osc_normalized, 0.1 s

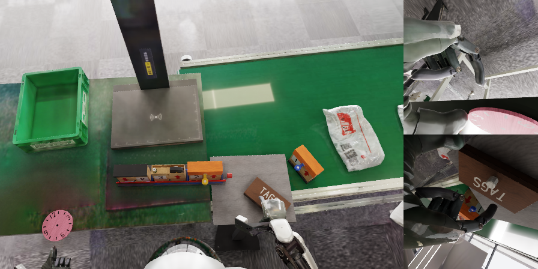R 287 -281 96, 3 -8 -100, 99 12 2, 89, tips 23 95 127, 21 197 117, 2 108 56, -15 114 66, -36 110 60. L 181 585 2, 100 -1 -4, 3 -28 96, 32, tips 21 -110 125, 23 -153 126, 2 -109 60, -15 -115 69, -37 -114 64. Camera 73 -34 1300, 43 -1 -90, -3 -100 -1

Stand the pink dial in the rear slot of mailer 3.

[0.000, 0.000, 0.000, 0.000, 0.000, 0.000, -0.99, 0.000, 0.000, 0.000, 0.000, 0.000, 0.000, 0.000, 0.000, 0.000, 0.000, 0.000, 0.000, 0.000, 0.000, 0.000, 0.008, 0.001, -0.003, -0.011, -0.005, 0.032, 0.32, 0.000, 0.000, 0.000, 0.000, 0.000, 0.000, 0.000, 0.000, 0.000, 0.000, 0.000, 0.000, 0.000, 0.000, 0.000]
